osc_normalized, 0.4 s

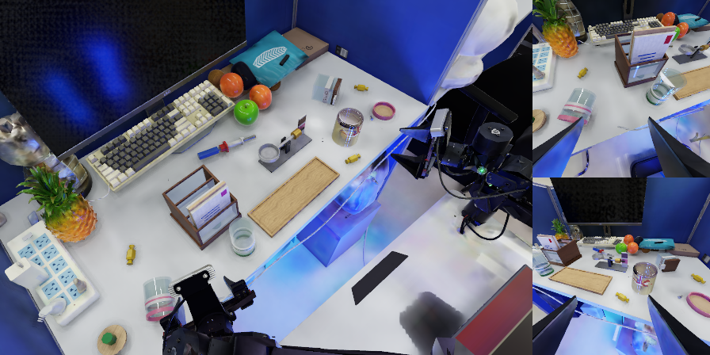R 228 -218 145, 90 41 -15, 42 -91 -3, 88. L 234 353 114, 82 -20 -54, -21 -98 4, 88. Camera 18 368 766, 44 -35 -83, -62 -78 0

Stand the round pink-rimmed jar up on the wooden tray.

[0.000, 0.000, 0.000, 0.000, 0.000, 0.000, -1.00, -0.013, 0.311, -0.013, -0.035, 0.037, -0.184, -1.00]
